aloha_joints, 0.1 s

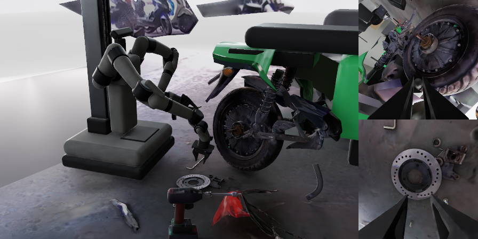R joints -55 20 -74 -65 5 31 -62, 463 -88 142, -18 12 -98, 98 1 -18, 38. L joints -57 58 -118 -126 -103 77 -41, 363 130 342, 96 -5 -27, -15 73 -67, 15. Camera 927 -1647 956, -33 88 -34, 94 35 0
[-0.991, 1.007, -2.064, -2.201, -1.795, 1.336, -0.715, 0.16, -0.959, 0.348, -1.300, -1.130, 0.087, 0.541, -1.074, 0.42]

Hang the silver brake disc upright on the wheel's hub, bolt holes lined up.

[-0.917, 1.056, -1.999, -2.225, -1.870, 1.291, -0.735, 0.11, -0.933, 0.358, -1.368, -1.157, -0.001, 0.453, -0.998, 0.42]
